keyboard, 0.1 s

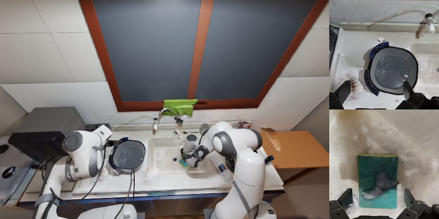R 188 1193 546, 0 100 1, 62 0 -79, 88. L -328 730 429, -3 87 49, 100 0 6, 88. Camera 1134, 0 72 70, 100 0 0

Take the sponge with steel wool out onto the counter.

R> a1 f8
